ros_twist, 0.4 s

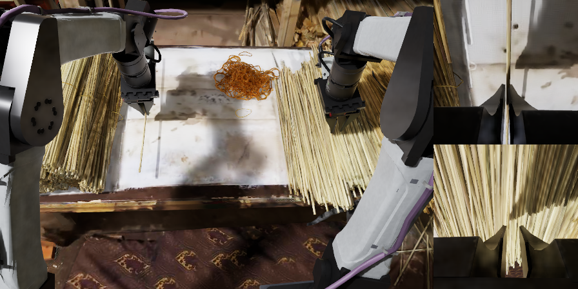R 354 -354 69, 19 -24 -95, -6 -97 23, 16. L 447 88 49, 36 -4 -93, -2 -100 4, 4. Camera -75 -4 571, 61 -11 -79, -10 -99 6

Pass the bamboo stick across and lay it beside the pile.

right_twist: {linear: {x: -0.011, y: -0.010, z: -0.038}, angular: {x: 0.03, y: 0.10, z: -0.03}}
right_gripper: {position: 0.016}
left_twist: {linear: {x: -0.004, y: 0.029, z: -0.057}, angular: {x: 0.05, y: 0.04, z: 0.01}}
left_gripper: {position: 0.000}
